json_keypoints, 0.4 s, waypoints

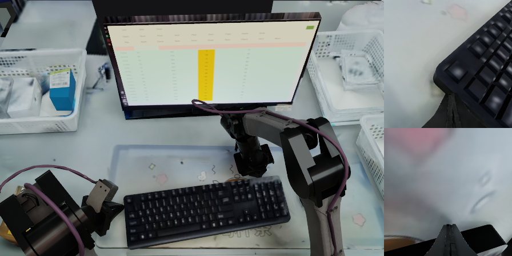R 337 -135 16, -12 -32 -94, 14 -94 30, 0. L 240 267 26, 47 -64 -61, -64 -72 25, 0. Camera -119 77 883, 59 -2 -81, -3 -100 0
{"right": {"points": [350.7, -96.6, 128.8, 335.4, -125.3, 12.9, 338.2, -144.2, 18.9]}, "left": {"points": [182.8, 343.9, 98.8, 233.3, 260.2, 28.5, 246.1, 274.6, 23.4]}}

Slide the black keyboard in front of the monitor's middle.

{"right": {"points": [315.4, -136.7, 133.6, 293.4, -161.7, 17.9, 293.6, -180.8, 23.7]}, "left": {"points": [209.3, 323.3, 95.7, 248.4, 232.5, 26.9, 262.8, 245.2, 21.3]}}
